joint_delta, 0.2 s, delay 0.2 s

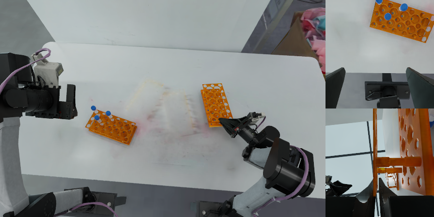R joints -24 115 33 68 -66 82, 375 -263 106, 74 67 -9, -10 -2 -99, 4. L joints 11 85 111 -88 4 11, 270 326 322, 48 2 -88, 0 -100 -3, 87. Camera 48 -17 854, 43 3 -90, 8 -100 1

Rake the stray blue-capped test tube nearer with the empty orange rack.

R494465601377487502496
